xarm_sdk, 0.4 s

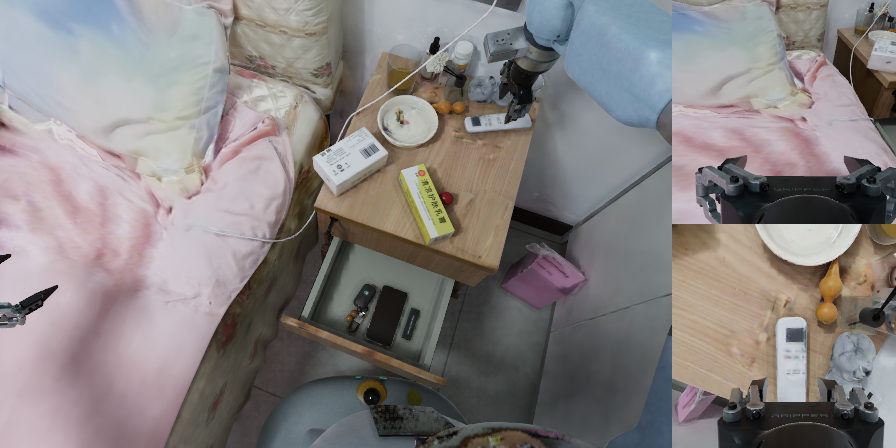R 688 -252 74, 15 -10 -98, 98 14 14, 55. L 299 572 138, 70 -40 -59, -48 -88 2, 104. Camera 122 79 807, 38 1 -93, 3 -100 0
right.set_servo_cartesian([688.5, -251.6, 74.2, 172.0, 7.0, 96.9])
right.set_gripper_position(452)
left.set_servo_cartesian([299.0, 572.5, 137.5, 177.9, -53.6, -26.7])
left.set_gripper_position(850)

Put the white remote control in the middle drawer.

right.set_servo_cartesian([691.2, -252.5, 65.0, 171.9, 6.9, 97.0])
right.set_gripper_position(462)
